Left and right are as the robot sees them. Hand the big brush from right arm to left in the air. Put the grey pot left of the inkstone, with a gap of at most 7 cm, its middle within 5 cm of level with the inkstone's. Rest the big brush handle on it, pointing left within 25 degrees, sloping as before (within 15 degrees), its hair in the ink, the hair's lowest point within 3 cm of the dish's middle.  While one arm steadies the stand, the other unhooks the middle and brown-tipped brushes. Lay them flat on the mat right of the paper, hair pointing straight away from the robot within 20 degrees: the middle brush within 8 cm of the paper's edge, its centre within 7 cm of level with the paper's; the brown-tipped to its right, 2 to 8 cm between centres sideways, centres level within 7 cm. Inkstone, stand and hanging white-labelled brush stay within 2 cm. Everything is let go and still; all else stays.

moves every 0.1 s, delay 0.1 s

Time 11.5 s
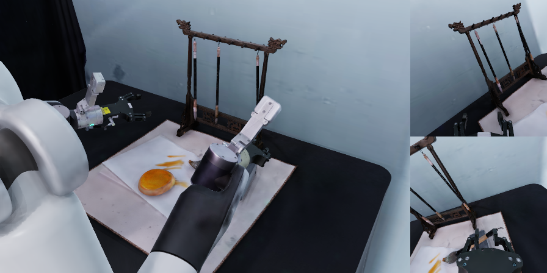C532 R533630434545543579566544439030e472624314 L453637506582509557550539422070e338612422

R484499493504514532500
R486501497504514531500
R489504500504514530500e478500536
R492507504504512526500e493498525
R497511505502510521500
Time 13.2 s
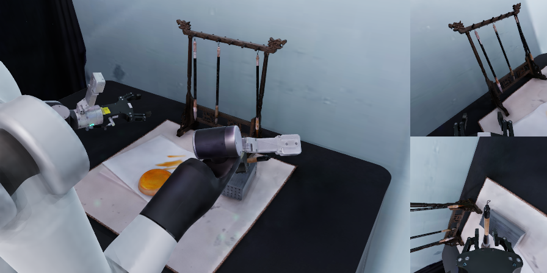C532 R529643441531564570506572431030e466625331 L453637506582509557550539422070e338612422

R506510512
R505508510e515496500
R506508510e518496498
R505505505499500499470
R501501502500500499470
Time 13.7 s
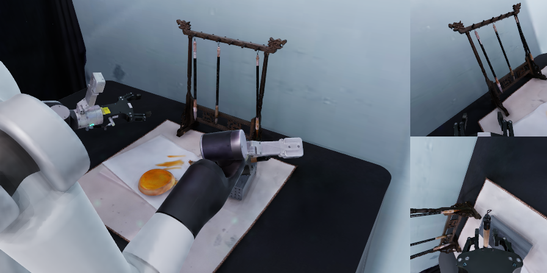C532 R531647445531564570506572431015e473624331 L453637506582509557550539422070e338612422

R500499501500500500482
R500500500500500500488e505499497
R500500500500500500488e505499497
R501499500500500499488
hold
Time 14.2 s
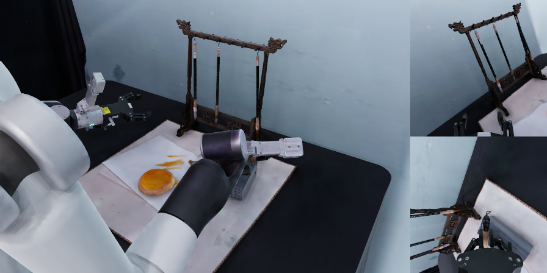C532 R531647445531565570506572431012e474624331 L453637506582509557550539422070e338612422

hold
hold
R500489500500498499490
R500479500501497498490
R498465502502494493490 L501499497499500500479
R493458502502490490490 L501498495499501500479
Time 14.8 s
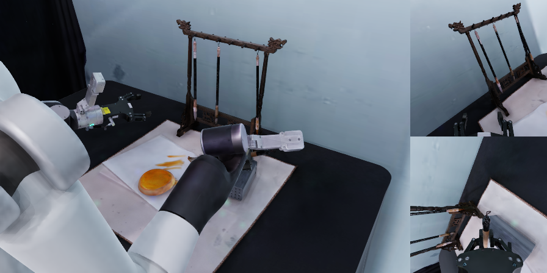C532 R530637446530562573516572433012e478623329 L453637506582509556549539422058e337611422

R484455505503484485490e520495487 L502495490498502500485
R478455507504480481490e523493482 L503494486497502501500
R473459508504477478490 L506489474494503501500
R472460508505475477490 L508485465492505501500
R472467507504475477490 L510481459492506501500
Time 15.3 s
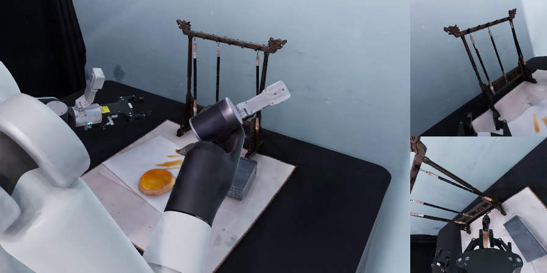C532 R518617450518547586558565452012e487619324 L456633496585515551545532417049e334611421

R474470507504476477490 L510481457491506502500
R473475507505476477490 L511480455491507502500
R474477507505476477490 L511479455491507501500
R474483506504476477490 L511480455491507501500
R475484507504476477490 L511480455490507502500
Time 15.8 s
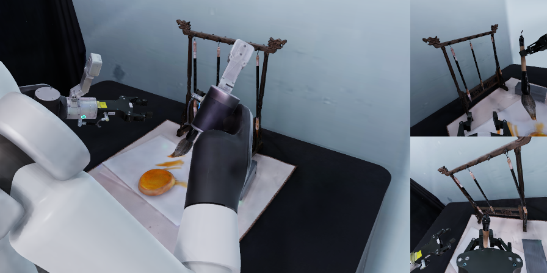C532 R500603454491535593595532498012e503608319 L462623471589527537533517407049e331610420

R478487507504478478490 L516481457490507502500
R480486507504480479490 L521481458490507501500
R485489506503484483490 L529487466491506500500
R489491505503487487490 L533492475493505500500
R494495503502492492490 L528497484494504500500
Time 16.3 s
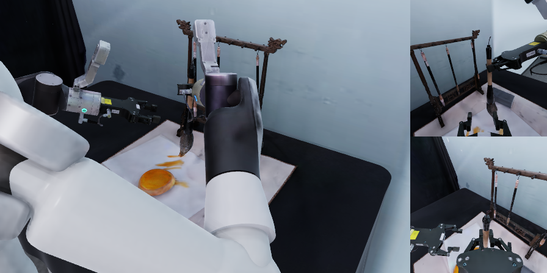C532 R490598457472534590596504528012e512598320 L473618455591534523524503403049e336612420

R498497502500496495490 L521498490496503500500
L510499495
L504499498
R502501499
R502502499
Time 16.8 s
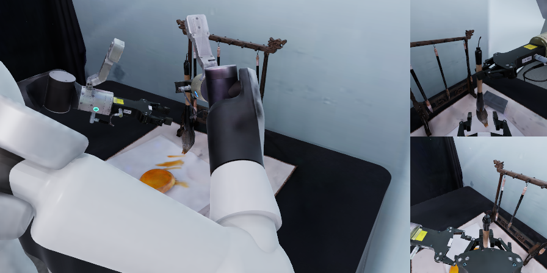C532 R490597457471535589595500532012e514595322 L478617453592534520521500402049e343614422

R501501500
hold
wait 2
L501503500500501499500
L502506501501502499500
L505516504503505497500
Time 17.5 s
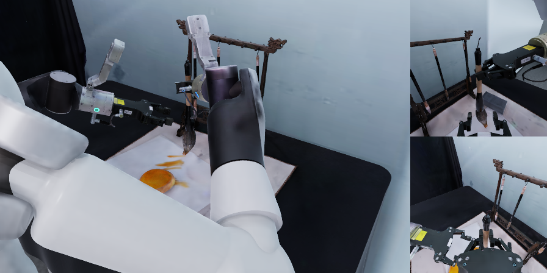C532 R490597457471535589595500531012e514595322 L479618453593533518519500402049e344614422

L509523505505508495500
L514541509507512493500
L520551511509517490500
L522561514510519489500
L522556515509517489500
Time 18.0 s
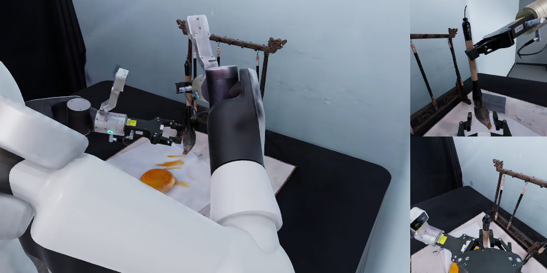C532 R490597457471535589595500531012e514595322 L487638455599515495494513401049e351613426

L515537510505510494500
L518528508504508495500
L516520504505508495500
L525531504506510494500
L531523497506505498500
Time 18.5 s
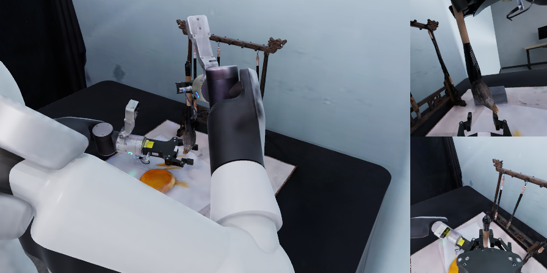C532 R490597457471535589595500531012e514595322 L496653460598504480479524405049e379610429

L527516493505503500500e582465495
L513517487502502503500e548478494
L502515490499501504500e520491495
L497514491499501503500e507498496
L496514491499501503500e506499496
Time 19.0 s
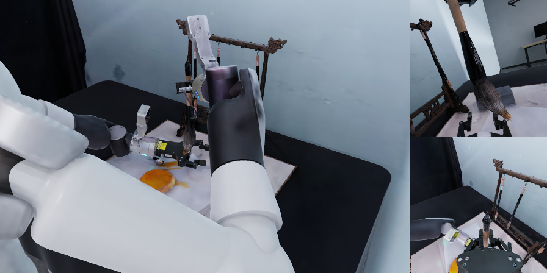C532 R490597457471535589595500531012e514595322 L502653460598503479479529407049e397602429

L496514492499501503500e506499496
L496514492499501503500e506499496
L496514492499501503500e506499496
L496514492499501503500e506499496
L496514492499501503500e505500496
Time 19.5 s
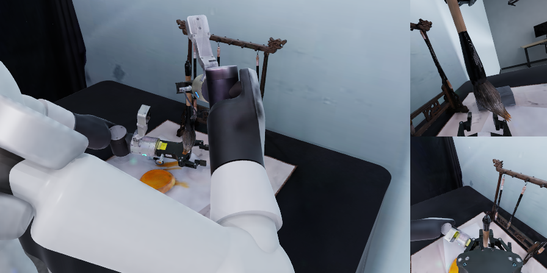C532 R490597457471535589595500531012e514595322 L502653460598503479479529407049e397602430

L496514492499501503500e505500496
L496514492499501503500e504501496
L495514492499501503500
L495514492499501503500
L496514492498501503500e503501496
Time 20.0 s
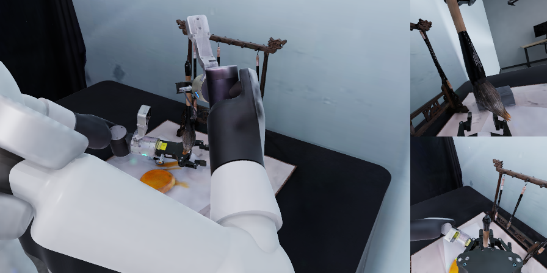C532 R490597457471535589595500531013e514595322 L503653460598503479479529407049e398602429

L496514492498501503500e503501496
L495515491499502503500
L495514491499502503500
L495514492499501503500
L496514493499501503500
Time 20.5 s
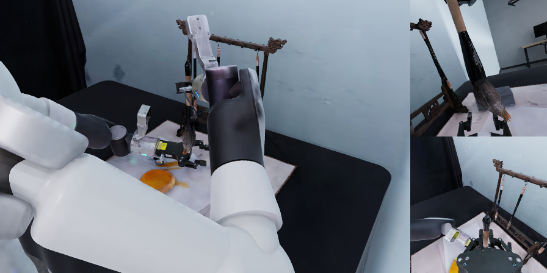C532 R490597457471535589595500531013e514595322 L503653460598503478478528407049e397602430

L496514493499501503500
L495514493499501503500
L495514493499501503500
L495514493499501503500
R500493500 L490507494498500503500
R500486500 L485501496498499504500
R501480500 L475495497498499503500e432509524
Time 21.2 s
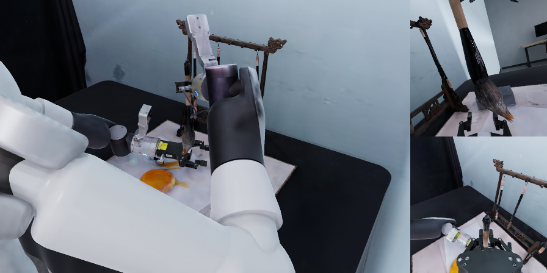C532 R489595457470535589595500532013e514595322 L501654459598506479478526406049e388603433

R501479500 L473489502499499502500
R501486501 L469485506498497503500
R501494501 L462482508497495504500
L460475504496492506500
L465466499495489507500
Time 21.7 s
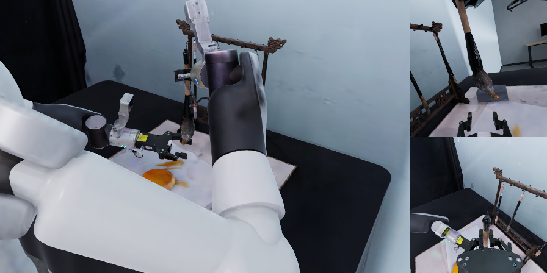C532 R489589457470535589595500532013e515593324 L485646462598513488485519403049e358601441

L471452488493486509500
L476443482491484511500
L486440477491484510500e466482498
L493444479492484510500e486493498
L502458483494488507500
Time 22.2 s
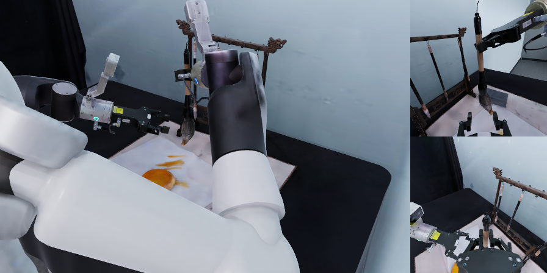C532 R490589457471535589595500531013e515593324 L476619454593534515516502401049e337592443

L509470489496493504500
L508485495498497501500
L504491498
L500498500
hold
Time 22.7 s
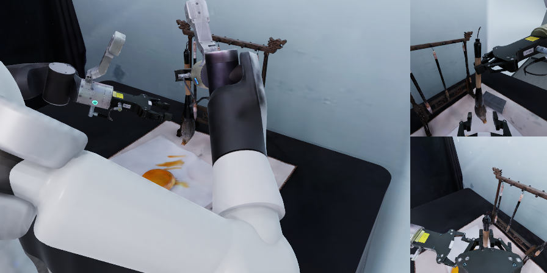C532 R490589457471535589595500531013e515593324 L478614452591536518520500402049e340594443

hold
L507495505501498498500
L514492509502497497500
L523498509501498497500
L528505508
L524508504
L518505503
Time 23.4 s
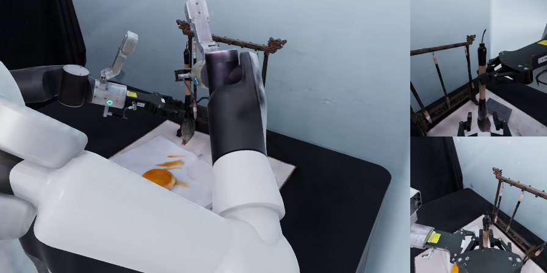C532 R490589457471535589595500531013e515593324 L488614456592533522523501403049e348597444

L514505503
L513504503
L508503502500500500460
L503501500501500500460
L500500500501500500463
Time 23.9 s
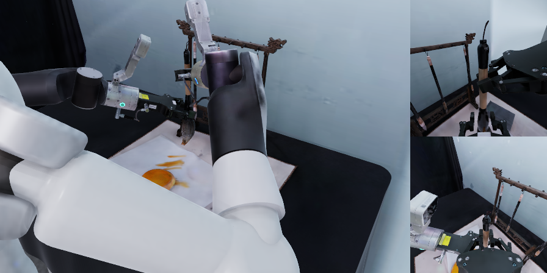C532 R490589457471535589595500531013e515593324 L493616457592533522523501403025e353598444

L500500500500500500476
L500500500500500500476
L500500500500500500476
R501500500500500500522
R500500500500500500522
R500500500500500500518
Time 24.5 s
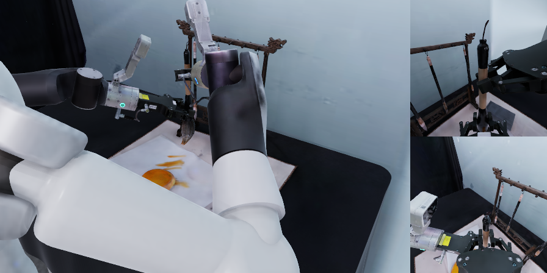C532 R490589457471535589595500531030e515593323 L493616457592533522523501403025e353598444

R500501500
R503497492
R506494484
R512502470499504500536 L497500501
R516512460497508500536 L493501502
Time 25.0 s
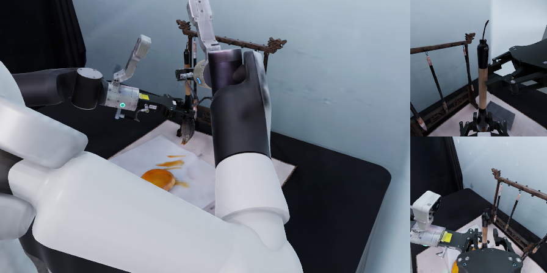C532 R492587451473534590596500529044e515593317 L493616457592533522523501403025e352598444

R517535463494513501525 L490501502
R517551471493517501506 L490501502
R513560475492518501500 L479502505
R512560476492518501500 L467504507
R511559476492517502500 L450507513
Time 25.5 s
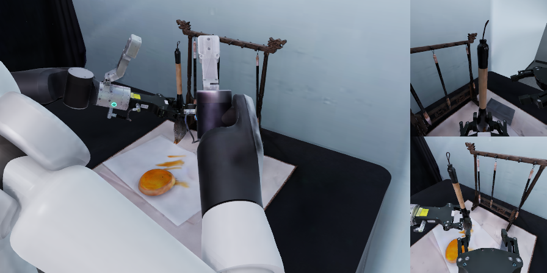C532 R504613435504545589600501495069e509598300 L481616460592532521522501403025e340592443

R510558476492517503500 L441508514
R512557479493517502500 L435510517
R512558481493517502500 L435510516
R514558484494514502500 L435511516
R515555489495511502500 L435511516
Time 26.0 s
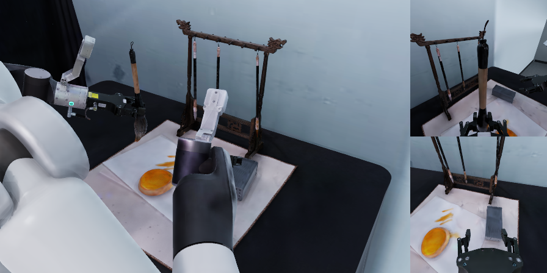C532 R513640426528555579594500467069e501605295 L450619467593531521522501403025e317574438

R514543492496508501500 L435511515
R509530496497505501500e489511503 L435511515
R504515498499503501500e492507502 L438512515
R499506500 L440512516
L457509511
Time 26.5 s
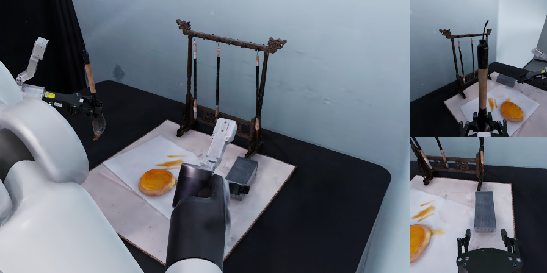C532 R517650425532557575592500460069e497609295 L423622473593531521522501402025e307554433

L471508507
L483504503
L486504504
L492502502
L496502501
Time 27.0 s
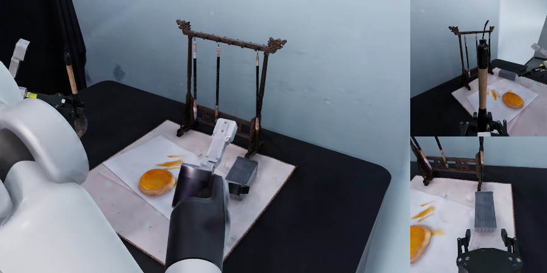C532 R517650425532557575592500460069e497609296 L414624475592533522523501403025e306547431

hold
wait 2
R503504506
R506509512
R509510518500500499500
R510511521
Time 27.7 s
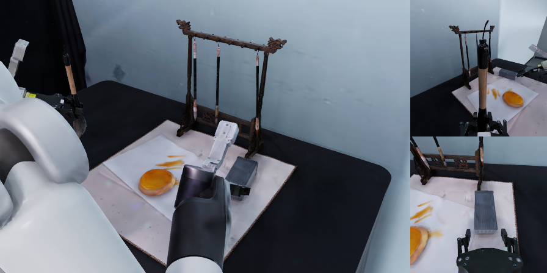C532 R519655429533558575592500460069e496611300 L414624475592533522523501403025e306547431

R508508519
R507505515
R506504512
R505505512
R503502508500499500477
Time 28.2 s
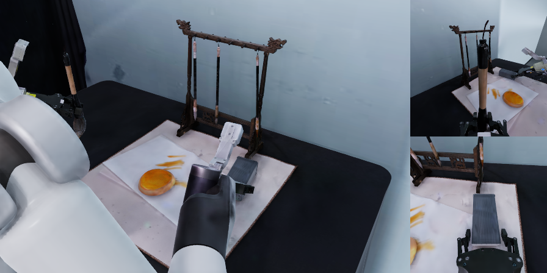C532 R521659435533558575592500460065e496612306 L414624475592533522523501403025e306547431

R501499504500499500477
R501497501500500500485
R501498501500500500486
R501498501500500499486
R501498501500500499486
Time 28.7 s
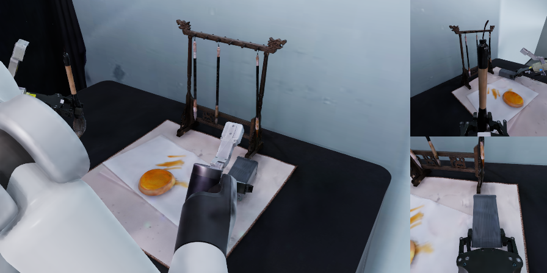C532 R522659436532558575592500460060e497613307 L414624475592533522523501403025e306547431

hold
hold
R500489500
R500480500
R489471503
R477470505
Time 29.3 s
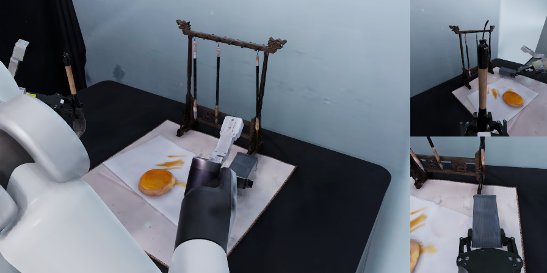C532 R521653436533559574592499460060e496613308 L414624475592533522523501403025e306547431

R455480510501498501490
R442492511
R433501511
R432501512500497501490
R433501512500497501490
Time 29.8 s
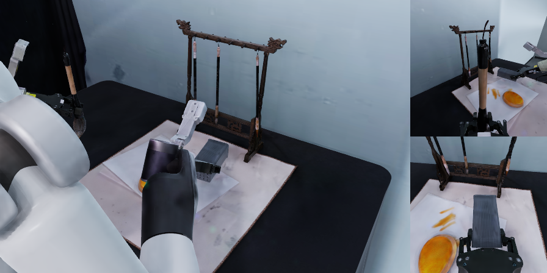C532 R491647441532558575592498462060e485620315 L414624475592533522523501403025e306547431

R434500512
R433501512500498502490
R433501511500497502490
R434502511
R434502511
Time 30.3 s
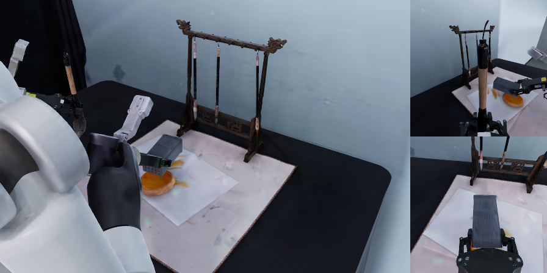C532 R463647447530558576593499464060e471625323 L414624475592533522523501403025e306547431

R435502511499498501490
R436502510
R453512508
R467522505
R487525501
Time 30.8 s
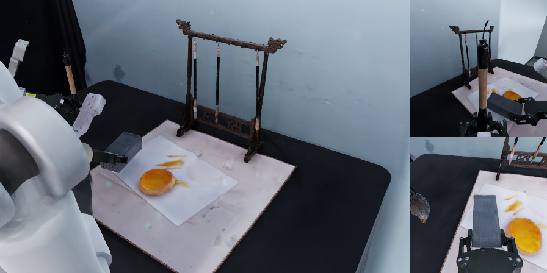C532 R438651451529558576594499465060e457627331 L414624475592533522523501403025e306547431

R494521499
R500517498
R500516498
R500510498500499500514e509499501
R499505498500499500510e509499502
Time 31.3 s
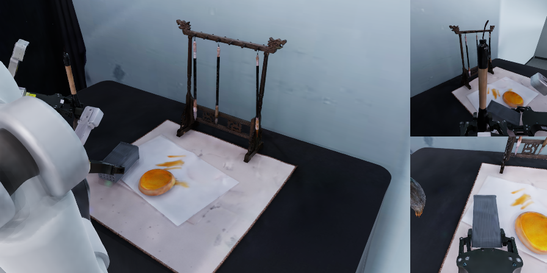C532 R436658451527559576594500466064e457627332 L414624475592533522523501403025e306547431

R502500500500500499508
hold
hold
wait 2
R499493498
R498485496
